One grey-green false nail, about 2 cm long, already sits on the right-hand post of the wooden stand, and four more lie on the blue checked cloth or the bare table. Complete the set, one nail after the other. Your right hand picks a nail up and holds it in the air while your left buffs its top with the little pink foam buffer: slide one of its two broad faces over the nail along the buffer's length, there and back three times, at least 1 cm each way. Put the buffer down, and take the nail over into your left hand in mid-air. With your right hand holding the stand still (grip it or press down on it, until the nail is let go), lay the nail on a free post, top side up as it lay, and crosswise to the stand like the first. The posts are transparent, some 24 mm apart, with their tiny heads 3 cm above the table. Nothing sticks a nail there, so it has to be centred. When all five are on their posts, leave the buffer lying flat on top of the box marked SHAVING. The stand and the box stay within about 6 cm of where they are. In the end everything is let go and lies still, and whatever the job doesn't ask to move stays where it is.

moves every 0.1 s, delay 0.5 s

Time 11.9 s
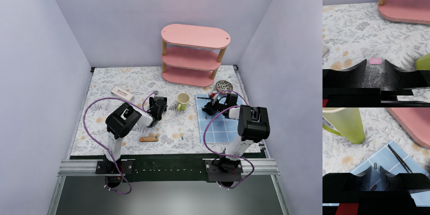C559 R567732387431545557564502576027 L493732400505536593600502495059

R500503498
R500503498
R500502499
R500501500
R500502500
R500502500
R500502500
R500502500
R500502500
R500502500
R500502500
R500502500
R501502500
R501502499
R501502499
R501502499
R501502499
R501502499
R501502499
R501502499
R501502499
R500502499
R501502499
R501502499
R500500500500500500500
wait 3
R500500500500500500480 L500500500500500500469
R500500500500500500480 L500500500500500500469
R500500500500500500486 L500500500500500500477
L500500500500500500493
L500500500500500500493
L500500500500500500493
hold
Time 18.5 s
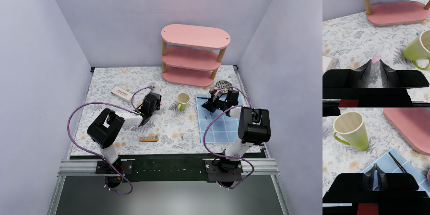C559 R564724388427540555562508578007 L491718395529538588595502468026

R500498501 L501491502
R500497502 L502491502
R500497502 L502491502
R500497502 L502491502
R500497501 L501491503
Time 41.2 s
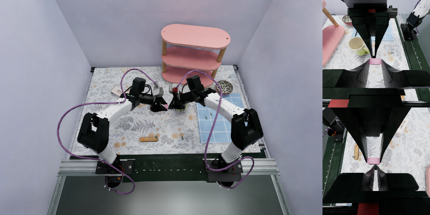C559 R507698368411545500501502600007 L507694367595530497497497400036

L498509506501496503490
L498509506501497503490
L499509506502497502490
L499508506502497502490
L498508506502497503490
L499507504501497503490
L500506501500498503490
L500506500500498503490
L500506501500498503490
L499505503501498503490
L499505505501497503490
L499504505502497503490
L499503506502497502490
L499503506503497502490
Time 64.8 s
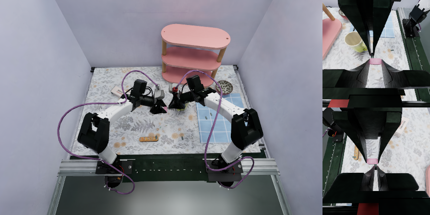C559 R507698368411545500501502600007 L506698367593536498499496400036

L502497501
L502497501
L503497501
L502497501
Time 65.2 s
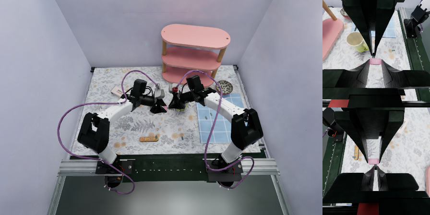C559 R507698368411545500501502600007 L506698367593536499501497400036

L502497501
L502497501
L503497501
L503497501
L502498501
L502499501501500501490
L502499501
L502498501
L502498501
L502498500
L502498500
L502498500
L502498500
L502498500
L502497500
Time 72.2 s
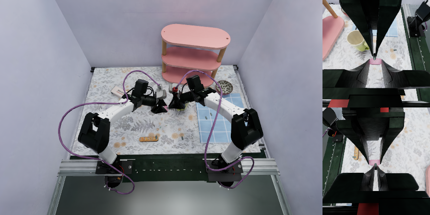C559 R507698368411545500501502600007 L507700368592539502503498400036

hold
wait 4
L500501500500500501490
L500502500
hold
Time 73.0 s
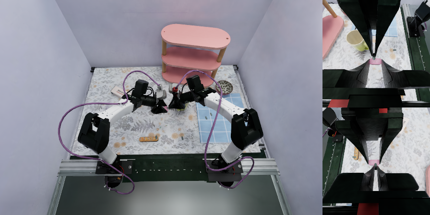C559 R507698368411545500501502600007 L507700367592539502503498400036

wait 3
L499502500499500502490
L500502500
L500502500
hold
hold
L501499502
L501499502
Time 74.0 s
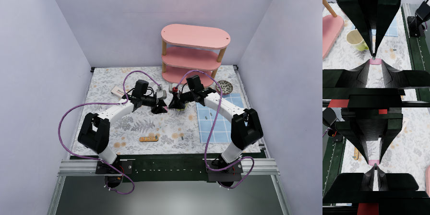C559 R507698368411545500501502600007 L507700367592540502504497400036

L501499502
L501499502
hold
L500502501
L500502501
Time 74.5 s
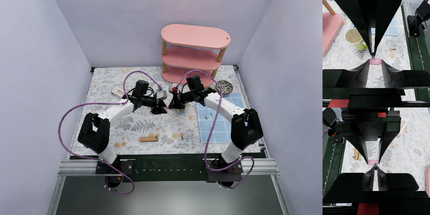C559 R507698368411545500501502600007 L506701367591541502504496400036

L500502501
L500502501
L500503501
L500503500
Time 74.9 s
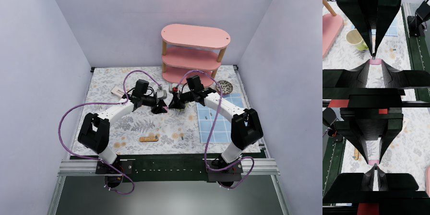C559 R507698368411545500501502600007 L507700367591541502503497400036

L500503500
L500503500
L500503500
L500503500
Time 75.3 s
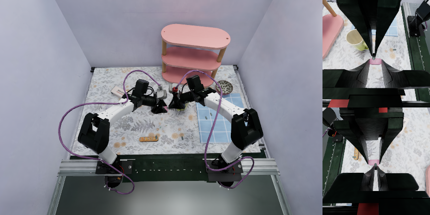C559 R507698368411545500501502600007 L507700367591541502503497400036

L500503500
L500503500
L500503500
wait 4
L500501500501499501490
L500502500
hold
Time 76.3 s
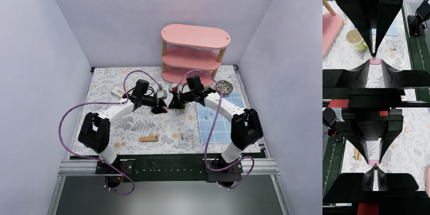C559 R507698368411545500501502600007 L507700367591541502503497400036

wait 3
L500502499
L500502499500499501490
L500502499
hold
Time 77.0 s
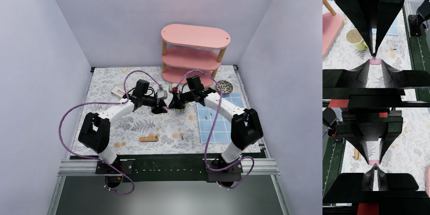C559 R507698368411545500501502600007 L507701367591542502504497400036

hold
hold
hold
hold
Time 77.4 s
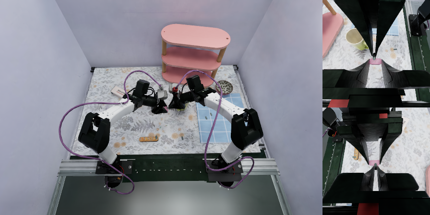C559 R507698368411545500501502600007 L507701368591542503504498400036

hold
hold
hold
L500498500
L500498500
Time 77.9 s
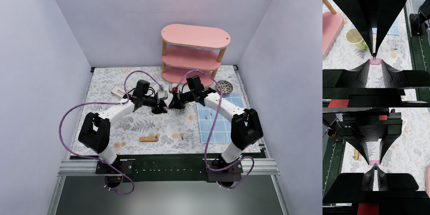C559 R507698368411545500501502600007 L507701368590543503505498400036

L500499500
L500500500500499501490
hold
hold
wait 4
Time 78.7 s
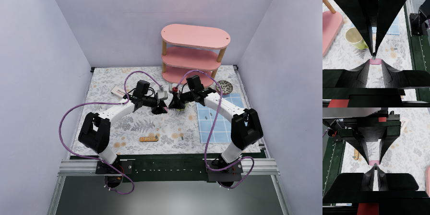C559 R507698368411545500501502600007 L507702367590543503505498400036

L500498499
L500498499
hold
hold
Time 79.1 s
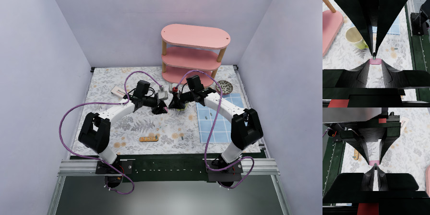C559 R507698368411545500501502600007 L507702367590544504506498400036

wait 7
L500500501
L500501501
hold
hold
hold
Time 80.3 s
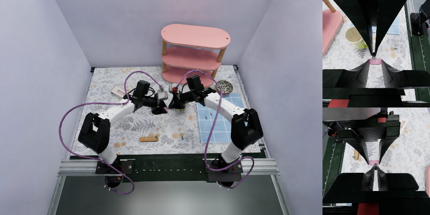C559 R507698368411545500501502600007 L507702367590544504506497400036

hold
L496501501
L492501500500502499490
L488500500500503499490
L486499500500504498490
L486495500500506495490
L489491499501507492490
L493485498501508489490
L495481498501509487490
L498478498502509486490
L500476499502509485490
L504476500503507487490
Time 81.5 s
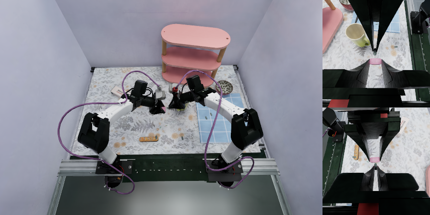C559 R507698368411545500501502600007 L503702368590544503505497400036

L506477500503506488490
L509482501502504492490
L510486501501502494490
L511491500500500497490
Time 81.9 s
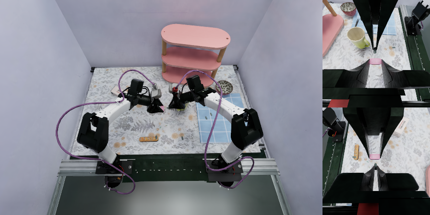C559 R507698368411545500501502600007 L501698368594535498500495400036

L512494500500499499490
L510497500
L508500502501498502490
L506503504501496503490
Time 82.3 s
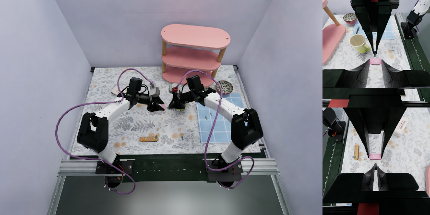C559 R507698368411545500501502600007 L503695369596529497497498400036

L504504504501496503490
L503504504501496503490
L501503504501497502490
L500502504501497502490
